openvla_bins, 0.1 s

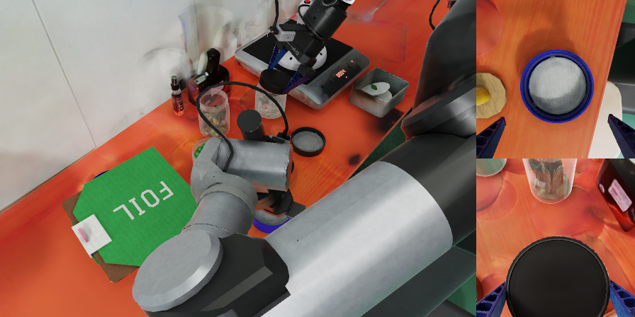R 104 -212 1042, -59 69 43, -40 -71 58, 92. L 59 98 810, 19 29 94, 90 34 -29, 103. Camera 772, 0 -64 -77

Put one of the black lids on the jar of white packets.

126 128 127 128 128 128 181 128 128 128 128 128 128 255
